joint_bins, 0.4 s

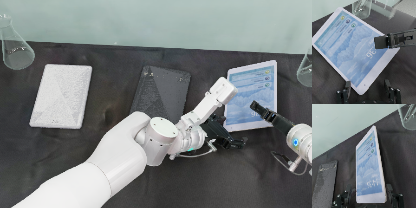R joints 58 57 -82 -90 121 1 -24, 591 -264 88, 78 21 -58, -16 -84 -52, 70. L joints -60 -8 85 -28 -65 12 -17, 583 -189 18, 44 -71 -55, -81 -58 11, 70. Camera 107 -13 840, 56 1 -83, 2 -100 0

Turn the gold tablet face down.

136 113 122 105 98 102 76 166 128 125 121 134 119 134 126 255
